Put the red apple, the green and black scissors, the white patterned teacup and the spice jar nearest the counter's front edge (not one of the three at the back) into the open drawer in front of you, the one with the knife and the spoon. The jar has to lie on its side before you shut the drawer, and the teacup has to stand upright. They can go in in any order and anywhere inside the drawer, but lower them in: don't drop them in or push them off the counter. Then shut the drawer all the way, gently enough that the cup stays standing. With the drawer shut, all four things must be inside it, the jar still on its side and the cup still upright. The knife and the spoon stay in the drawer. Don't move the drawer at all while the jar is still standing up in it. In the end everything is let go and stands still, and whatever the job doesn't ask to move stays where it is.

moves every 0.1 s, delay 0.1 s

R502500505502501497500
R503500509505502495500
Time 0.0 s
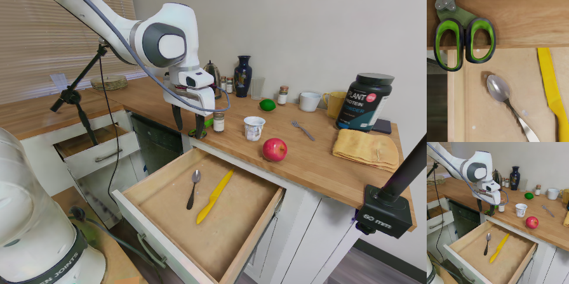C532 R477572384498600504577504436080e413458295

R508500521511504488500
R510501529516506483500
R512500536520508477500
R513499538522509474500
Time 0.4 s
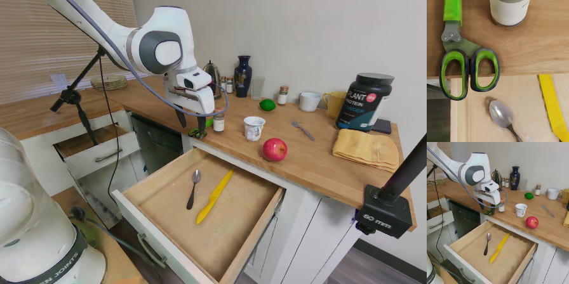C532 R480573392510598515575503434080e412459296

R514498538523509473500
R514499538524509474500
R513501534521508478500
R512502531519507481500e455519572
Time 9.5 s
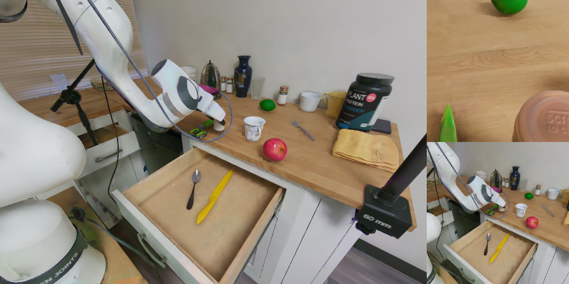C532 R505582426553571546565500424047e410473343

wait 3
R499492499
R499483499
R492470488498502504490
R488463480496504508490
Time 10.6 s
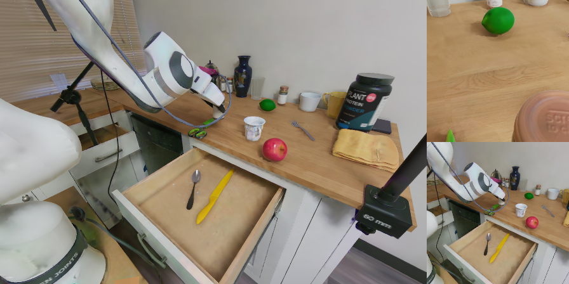C532 R504565421553573543561503421047e410464325

R475518466491504518490
R470518465491505521490
R462514454489507527490
R455509443488509532490
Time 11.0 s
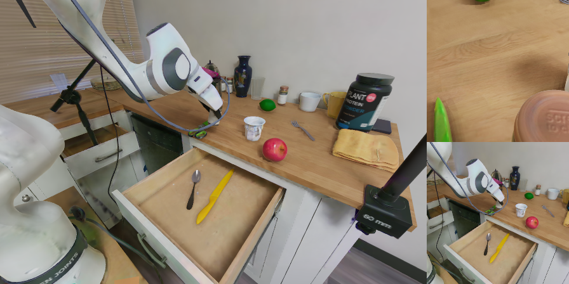C532 R500569412541584536555508417047e415460312

R450509435487510535490
R448509432488511536490
R448517431489512537490
R447525432489512537490
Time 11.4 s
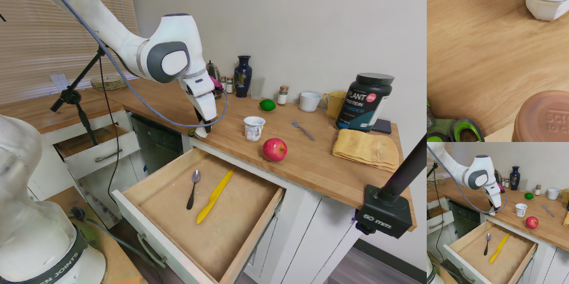C532 R490574394512597519540513409047e412459305

R448535436490512537490
R449542440490512537490
R452548445491512537490
R454552448491512538490
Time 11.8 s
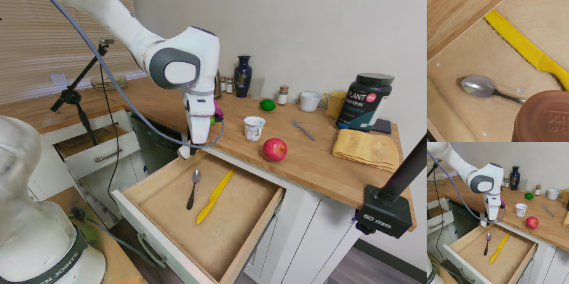C532 R478585373480598507522512403047e415459303

R456554451491513539490
R457555454491514540490
R462559462493513537490
R466563470495512534490
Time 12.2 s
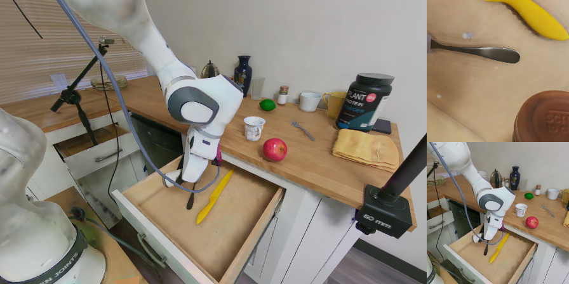C532 R467603354449586500505504400047e432462308

R476566487498508525490
R484569499500505517490
R492562508502502509490
R495553511502501506490e548540523
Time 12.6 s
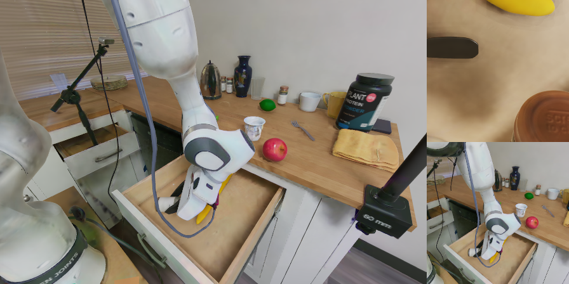C532 R461624346432573501497499400047e455472314

R496537510502500504490e531530519
R498525510502500503490
R497515511502501502490
R497510510503501502490
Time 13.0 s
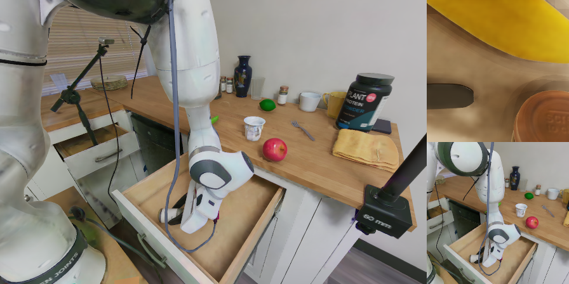C532 R461637346430571501497498400047e467481319

R496504509503501501490
R496502508503501501490
R496502508502502501490
R496502508
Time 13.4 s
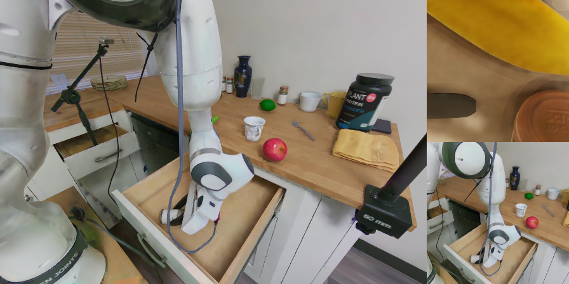C532 R461638346429571501497498400047e468483319

R496502508
R496502508
R496502508
R496502508
R496502507
R496502507
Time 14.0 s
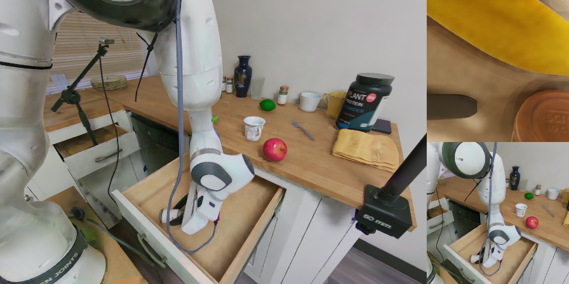C532 R461638347429571502496499400047e468483319

R496502507502500501521
R496502507502500501521
R495502507502500501514
R495500506
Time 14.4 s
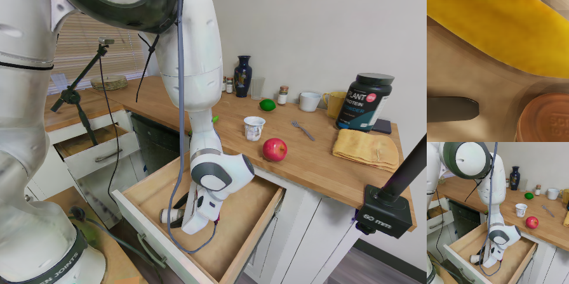C532 R461639347429571502497499400066e469483320

R495499505
R496498505
R496498505
R502490505
R508483505
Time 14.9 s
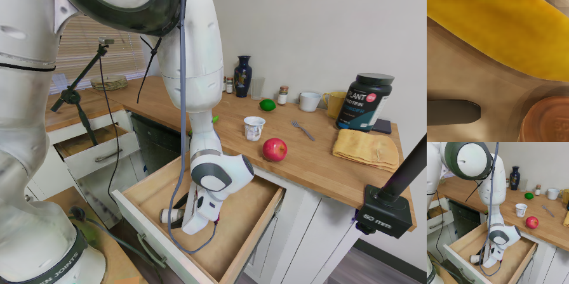C532 R461639347429571502497499400067e469484320

R511467504
R512451503
R508431511502497499491
R505416519503493496491
